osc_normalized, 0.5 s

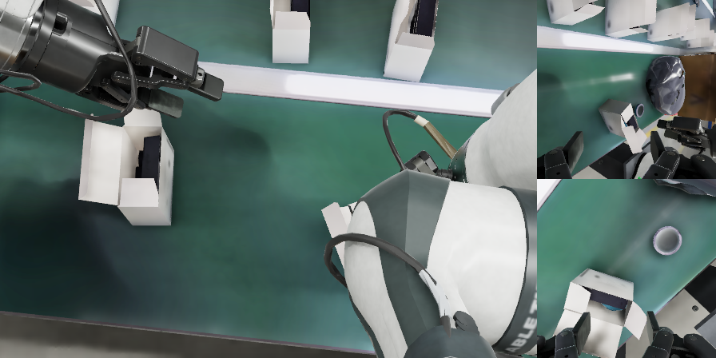R 275 -180 172, -3 5 -100, -72 -69 -1, 62. L 377 76 236, -3 -79 -62, -3 -62 79, 73. Camera 122 -24 852, 28 3 -96, 11 -99 0

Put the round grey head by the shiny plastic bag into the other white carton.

[-0.051, -0.375, -0.183, 0.044, 0.079, 0.554, -0.39, 0.000, 0.000, 0.000, 0.000, 0.000, 0.000, -0.62]
